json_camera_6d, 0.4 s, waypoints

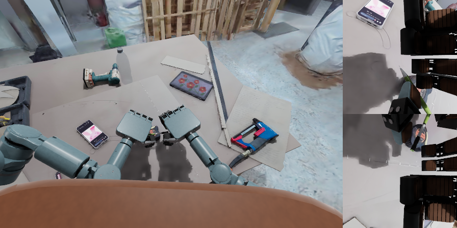R -8 72 690, -2 55 84, 13 83 -54, 36, tips -73 -74 107, -77 -118 114, -55 -132 113, -14 -82 61, 5 -92 53. L -120 82 705, -24 53 81, -6 -84 53, 5, tips -69 86 95, -68 103 101, -41 100 92, -12 82 61, 8 92 53. Base. Camera 687, 3 -61 -79
{"right": {"position": [-0.008, 0.072, 0.690], "rotation": [0.991, -0.097, 0.090, 0.130, 0.831, -0.541], "gripper": 0.036, "thumb": [-0.073, -0.074, 0.107], "index": [-0.077, -0.118, 0.114], "middle": [-0.055, -0.132, 0.113], "ring": [-0.014, -0.082, 0.061], "little": [0.005, -0.092, 0.053]}, "left": {"position": [-0.120, 0.082, 0.705], "rotation": [-0.969, -0.077, -0.234, -0.062, -0.844, 0.534], "gripper": 0.005, "thumb": [-0.069, 0.086, 0.095], "index": [-0.068, 0.103, 0.101], "middle": [-0.041, 0.100, 0.092], "ring": [-0.012, 0.082, 0.061], "little": [0.008, 0.092, 0.053]}, "base": [0.000, 0.000, 0.000]}

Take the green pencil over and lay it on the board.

{"right": {"position": [-0.012, 0.084, 0.718], "rotation": [0.991, -0.100, 0.087, 0.131, 0.832, -0.540], "gripper": 0.038, "thumb": [-0.073, -0.074, 0.107], "index": [-0.077, -0.118, 0.114], "middle": [-0.055, -0.131, 0.113], "ring": [-0.014, -0.082, 0.062], "little": [0.005, -0.092, 0.053]}, "left": {"position": [-0.120, 0.082, 0.705], "rotation": [-0.969, -0.078, -0.235, -0.061, -0.844, 0.533], "gripper": 0.003, "thumb": [-0.070, 0.086, 0.096], "index": [-0.068, 0.104, 0.102], "middle": [-0.041, 0.100, 0.091], "ring": [-0.012, 0.082, 0.061], "little": [0.008, 0.091, 0.053]}, "base": [0.000, 0.000, 0.000]}
